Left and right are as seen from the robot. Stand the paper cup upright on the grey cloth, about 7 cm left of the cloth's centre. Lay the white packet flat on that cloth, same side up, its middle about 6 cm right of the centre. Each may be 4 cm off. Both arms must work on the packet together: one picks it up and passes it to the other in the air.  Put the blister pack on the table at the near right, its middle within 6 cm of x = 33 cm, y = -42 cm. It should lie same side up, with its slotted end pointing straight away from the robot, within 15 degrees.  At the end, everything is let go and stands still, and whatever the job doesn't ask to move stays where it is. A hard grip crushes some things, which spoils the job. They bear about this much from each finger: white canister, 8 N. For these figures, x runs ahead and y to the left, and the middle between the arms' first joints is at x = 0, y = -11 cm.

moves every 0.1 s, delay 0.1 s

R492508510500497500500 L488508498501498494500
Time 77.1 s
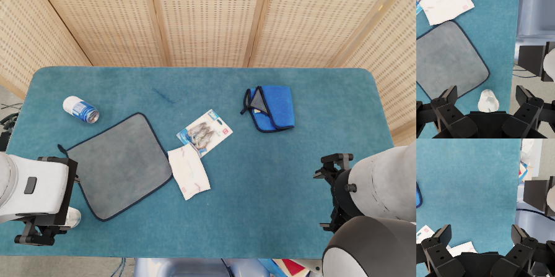C569 R558616262499600502498502400085e557533142 L433620260501600497501497400085e432533144

R484516520500494500500 L477515495503496488500
R473527533499491500500 L460526491505494480500
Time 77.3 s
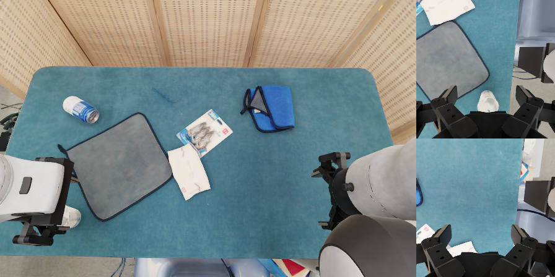C569 R556618264499600502501502400085e557532145 L430622260506600498504498400085e431533144

R469530540499489500500 L455530490506493478500
R467530542500489500500 L453531491505493476500
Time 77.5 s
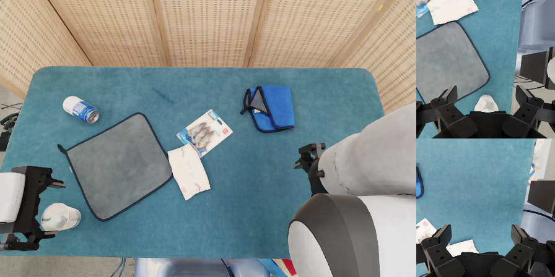C569 R550624271499600502509502400085e558529154 L422627258521598503509501400085e429534143

R467530541500489500500 L453531492505493476500
R468530540500489500500 L454530493505493476500
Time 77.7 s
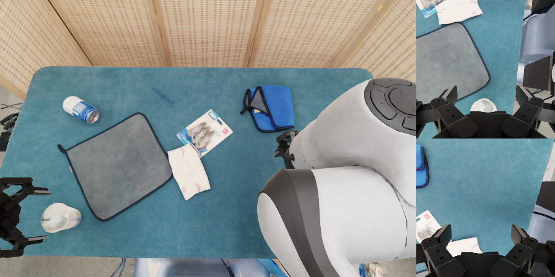C569 R543631280499600502517502402085e557526167 L412634255537592508515502401085e426533145

R468530541499489500500 L452529493506493477500
R468531542499489500500 L453529494505494477500
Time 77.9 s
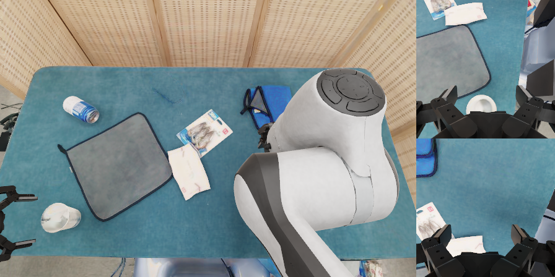C569 R537637287499600501525502403085e556525179 L402640253552584514521503402085e421530153

R468530541499489499500 L455528495505494477500
R482517525500493499500 L471517499503497486500
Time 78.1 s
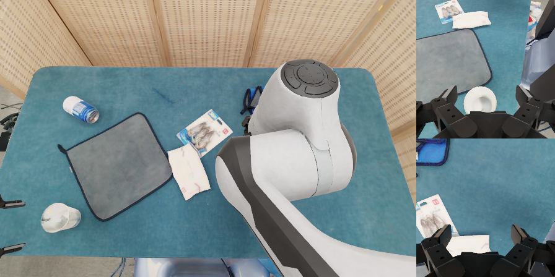C569 R530644296499600501533501406085e554526192 L393646251565574520527503404085e416528166

R482517524500493500500 L484514499501498489500
R491508514500496500500 L488512502503496489500
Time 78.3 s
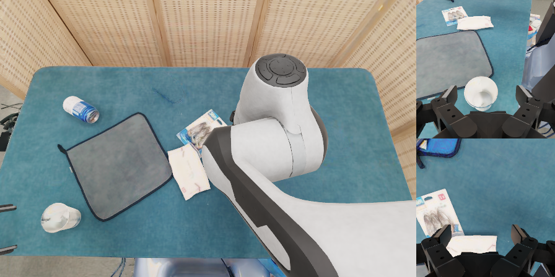C569 R526647301499600500539501408085e552528200 L387650250571567523529502404085e415527185

R479521526499494500500 L472521495504495486500
R488514517500495499500 L475521499503496487500
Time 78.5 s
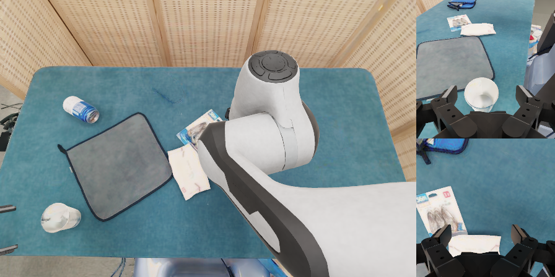C569 R523650305499600500542501409085e551529205 L384653249575560527533501406085e415531202

R480519527500493500500 L485527502503498490500
R476524532500490499500 L486535501503498496500
